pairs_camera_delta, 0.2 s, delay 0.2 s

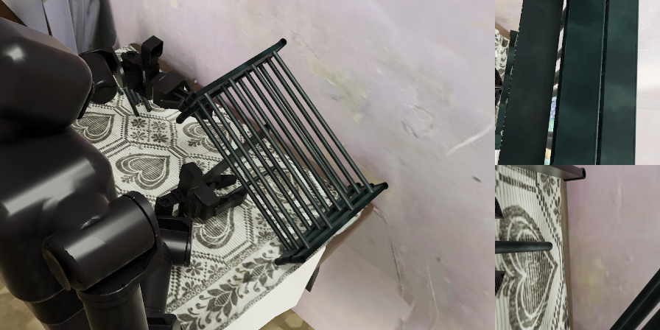R -21 55 1323, 75 -28 60, 63 57 -52, 43. L -96 -127 1223, 83 49 -25, -54 62 -56, 0. Camera 1034, 0 -67 -74

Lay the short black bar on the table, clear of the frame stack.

R: position x=+0 y=+1 z=-1 rotation rx=+0.0 ry=+0.3 rz=+0.3 grip=-43 | L: position x=+0 y=+0 z=+0
